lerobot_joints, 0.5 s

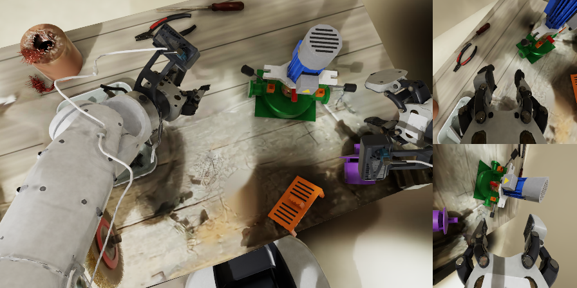R joints 99 -43 -81 -133 -29 -12 24, 433 -225 221, 72 24 -65, 66 4 75, 84. L joints -46 -75 69 -81 -35 -29 9, 584 50 151, 43 -69 -57, -85 -53 0, 41. Camera 344 107 703, 19 -11 -98, -31 -95 4
{"right_j1.pos": 99.1, "right_j2.pos": -43.4, "right_j3.pos": -81.3, "right_j4.pos": -133.4, "right_j5.pos": -28.8, "right_j6.pos": -12.4, "right_j7.pos": 23.6, "right_grip.pos": 70, "left_j1.pos": -46.2, "left_j2.pos": -75.5, "left_j3.pos": 69.1, "left_j4.pos": -81.3, "left_j5.pos": -35.1, "left_j6.pos": -28.8, "left_j7.pos": 8.5, "left_grip.pos": 34}

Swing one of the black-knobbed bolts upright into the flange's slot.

{"right_j1.pos": 93.7, "right_j2.pos": -30.4, "right_j3.pos": -72.2, "right_j4.pos": -132.7, "right_j5.pos": 17.9, "right_j6.pos": 17.2, "right_j7.pos": 34.9, "right_grip.pos": 70, "left_j1.pos": -46.2, "left_j2.pos": -75.5, "left_j3.pos": 69.1, "left_j4.pos": -81.3, "left_j5.pos": -35.1, "left_j6.pos": -28.8, "left_j7.pos": 8.5, "left_grip.pos": 35}
